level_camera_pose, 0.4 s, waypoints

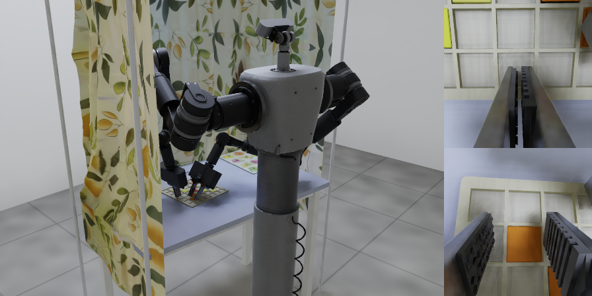R -124 847 1717, -46 81 -37, -72 -9 69, 34. L -196 848 1734, 16 97 17, 72 0 -69, 3. Camera 875, 0 34 94, 100 0 0
R469712679454581463428491569034 L451712683516597517572500431003

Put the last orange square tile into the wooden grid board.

R469699688461585465428495569050 L450701682513598514572500431044
